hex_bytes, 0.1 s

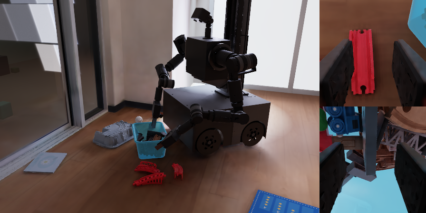R -43 786 1774, -16 98 -15, 7 -14 -99, 35. L -6 776 1454, -68 68 27, 36 0 93, 27. Camera 950, 0 34 94, 100 0 0

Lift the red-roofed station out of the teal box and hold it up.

7FD80F8508027EC80BB16800800800800800800AC4
